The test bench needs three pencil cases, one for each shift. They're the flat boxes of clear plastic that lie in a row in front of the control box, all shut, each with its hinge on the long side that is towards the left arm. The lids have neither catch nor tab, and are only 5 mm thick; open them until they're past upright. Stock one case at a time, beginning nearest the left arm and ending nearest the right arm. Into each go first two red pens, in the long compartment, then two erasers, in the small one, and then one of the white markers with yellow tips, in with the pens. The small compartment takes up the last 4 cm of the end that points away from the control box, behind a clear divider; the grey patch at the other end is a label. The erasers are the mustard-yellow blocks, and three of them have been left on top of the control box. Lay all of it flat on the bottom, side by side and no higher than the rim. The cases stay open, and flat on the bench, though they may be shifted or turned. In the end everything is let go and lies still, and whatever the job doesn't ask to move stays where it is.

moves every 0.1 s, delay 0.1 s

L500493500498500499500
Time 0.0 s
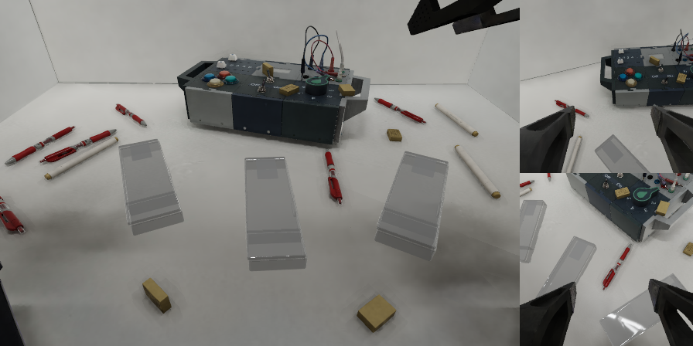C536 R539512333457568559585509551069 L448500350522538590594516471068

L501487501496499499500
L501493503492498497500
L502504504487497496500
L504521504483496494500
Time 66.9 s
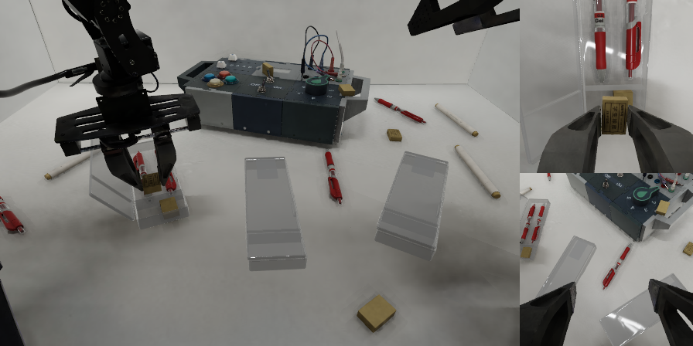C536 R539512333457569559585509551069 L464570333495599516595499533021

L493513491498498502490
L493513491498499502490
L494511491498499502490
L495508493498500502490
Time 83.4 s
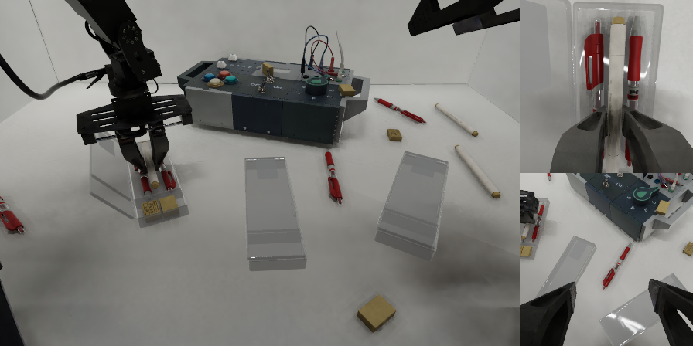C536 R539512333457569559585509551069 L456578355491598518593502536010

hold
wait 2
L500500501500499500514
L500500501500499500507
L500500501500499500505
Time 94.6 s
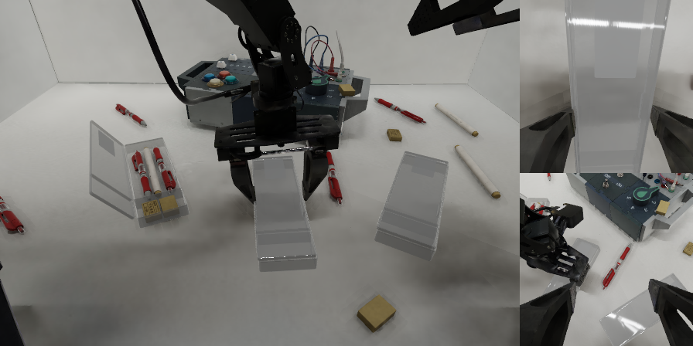C536 R539512333457569559585509551069 L508576333509600502600491500066

L494489501501498477490
L493489502501496476490
L493489503501495476504
L493490502500494479490
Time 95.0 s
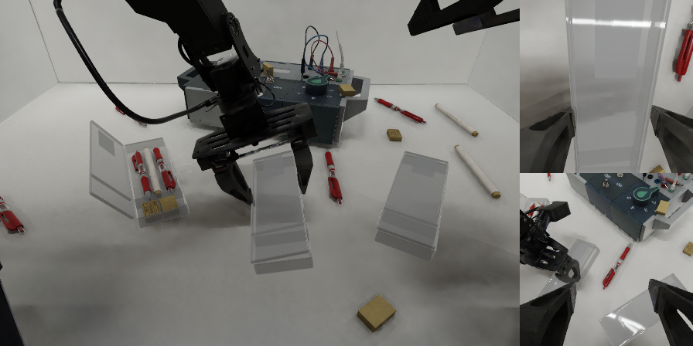C536 R539512333457569559585509551069 L507574332534594501594466496066

L494491504501493484493
L494491504500493482493
L493490503500495479493
L494492503499494485490
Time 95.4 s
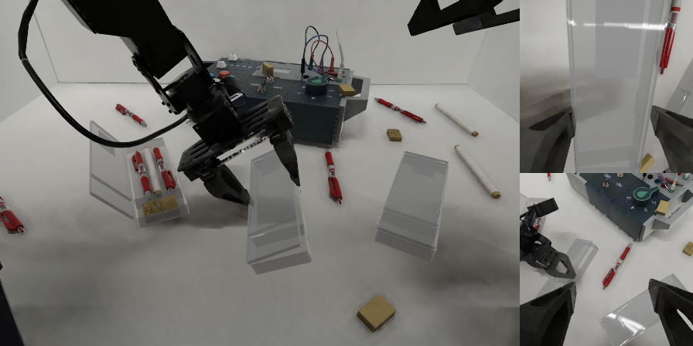C536 R539512333457569559585509551069 L506571332557582503582444495066

L494493503499494484490
L495494500500497482490
L495495500499497486490
L493496503499496487490
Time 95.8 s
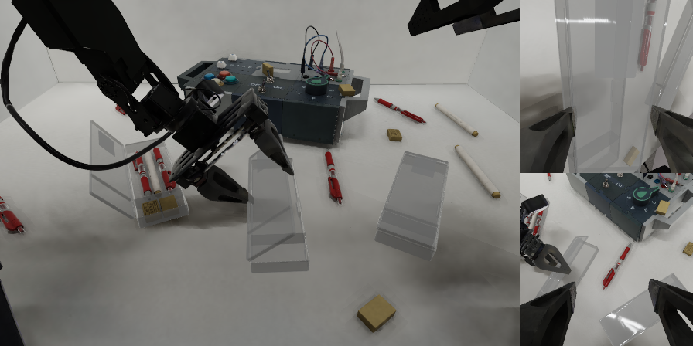C536 R539512333457569559585509551069 L505568333569572505572431497066

L494496500500498485490
L494496499500499486504
L494497500499498488490
L496497500500498493493
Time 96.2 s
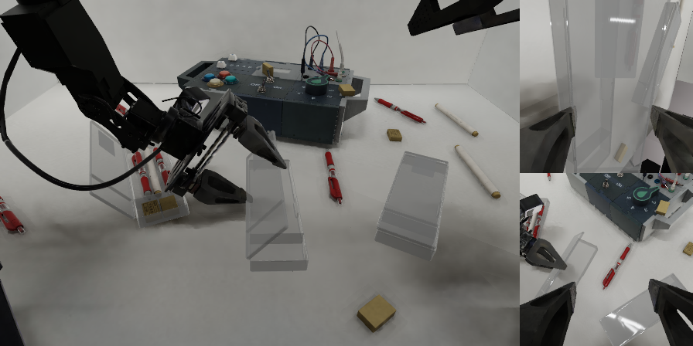C536 R539512333457569559585509551069 L504567333579561506561421498066

L497498499500499496493
L497498499500499499493
L497499500
L497499500
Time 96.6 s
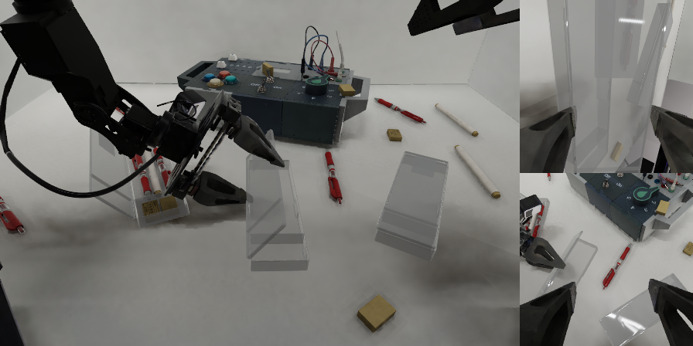C536 R539512333457569559585509551069 L504567333582557506558418499066

L497498500
L498498500
hold
L500498501
hold
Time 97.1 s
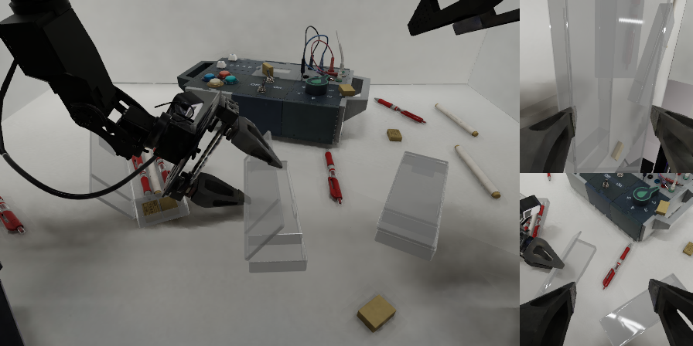C536 R539512333457569559585509551069 L504567333581558506558418500066

L500498501
hold
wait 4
L500500500500500500514
hold
